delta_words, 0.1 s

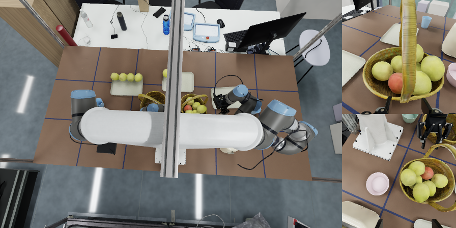R 346 1276 431, -22 97 -4, -32 -3 95, 87. L 66 1441 474, 68 71 20, 34 -7 -94, 60. Camera 1587, 0 96 29, 100 0 0

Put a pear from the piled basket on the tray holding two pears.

R right 0 tipaway 0 open 1 L right 6 down 7 away 4 tipaway 0 close 1
